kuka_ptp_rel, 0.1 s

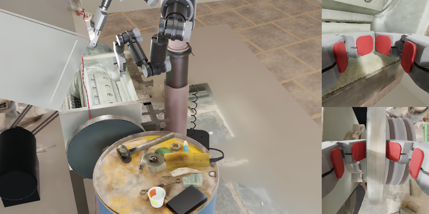R joints -50 90 -145 77 18 -79 -147, 598 -207 82, 42 16 -90, 34 -94 -1, 16. L joints -97 -104 147 -99 -9 78 -82, 360 -32 28, 15 -58 -80, 32 -74 59, 0. Torso joints 206. Base. Head 24 60. Camera -97 2079 1378, 7 -79 -61, -100 -9 0

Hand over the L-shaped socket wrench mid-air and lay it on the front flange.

R: PTP_REL {A1 -0.75, A2 -0.56, A3 -0.16, A4 1.65, A5 -0.52, A6 -0.50, A7 0.61}
R: GRIP(14.0)
